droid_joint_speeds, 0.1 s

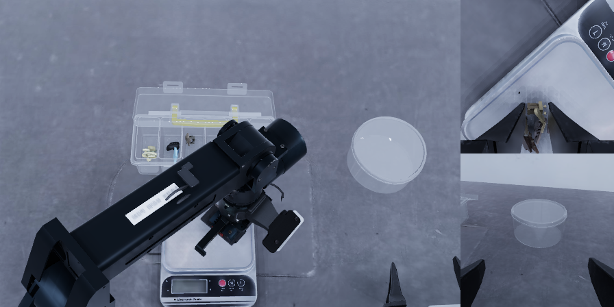R joints 0 1 1 -13 -5 -3, 238 -291 112, 97 8 -22, 9 -99 4, 88. L joints -48 132 123 -79 -1 83, 317 -21 60, -1 1 -100, -77 63 1, 18. Camera 8 14 892, 46 -3 -89, 2 -100 4

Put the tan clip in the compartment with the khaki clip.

[0.00, 0.00, 0.00, 0.00, 0.00, 0.00, 0.00, 0.00, 0.12, 0.75, -0.63, 0.00, 0.00, 0.85]
